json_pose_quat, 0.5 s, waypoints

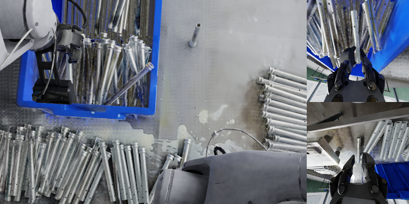R 244 -66 41, 11 -1 -99, 11 99 0, 21. L 475 185 122, 8 -14 -99, -2 99 -14, 11. Camera 248 -5 968, 16 1 -99, 9 -100 0
{"right": {"position": [0.244, -0.066, 0.041], "rotation": [0.057, 0.057, 0.997, -0.002], "gripper": 0.021}, "left": {"position": [0.475, 0.185, 0.122], "rotation": [0.039, -0.014, 0.997, -0.069], "gripper": 0.011}}

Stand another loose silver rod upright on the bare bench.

{"right": {"position": [0.246, -0.067, 0.036], "rotation": [0.058, 0.057, 0.997, -0.003], "gripper": 0.020}, "left": {"position": [0.474, 0.185, 0.124], "rotation": [0.038, -0.014, 0.997, -0.068], "gripper": 0.000}}
